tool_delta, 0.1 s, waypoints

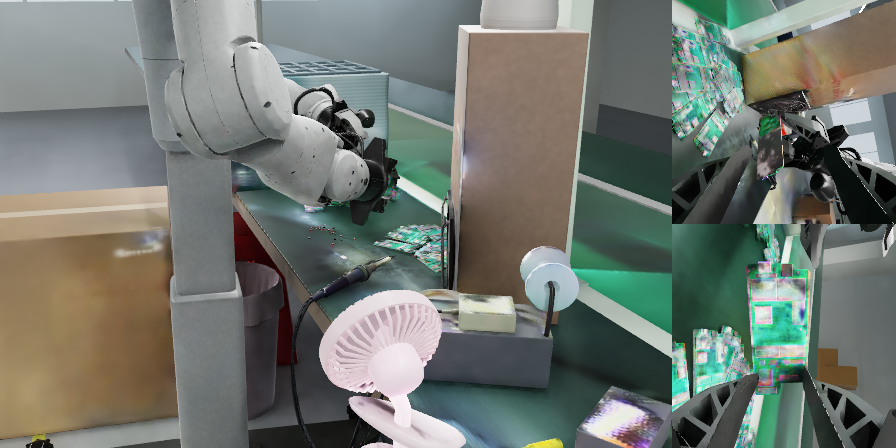R 101 338 1236, 49 33 81, 25 -94 23, 38. L 58 295 1340, 40 20 -89, -16 -94 -28, 61. Camera 450, 0 31 95, 100 0 0

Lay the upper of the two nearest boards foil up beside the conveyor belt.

R505501499493504497490 L496497508495495494499
